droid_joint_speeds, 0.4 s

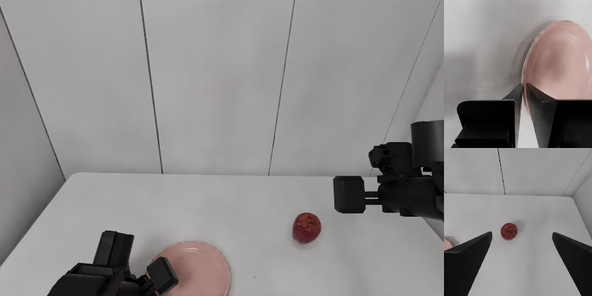R joints 0 82 111 -68 0 -1, 353 -250 276, 78 0 -63, 1 -100 1, 86. L joints -5 67 53 -48 11 -40, 274 192 26, 43 -23 -87, 44 -79 42, 4. Camera -27 49 617, 84 -2 -54, -1 -100 3

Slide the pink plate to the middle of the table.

[0.00, 0.00, 0.00, 0.00, 0.00, 0.00, 0.00, -0.14, 0.17, 0.10, 0.09, -0.07, -0.13, 1.00]
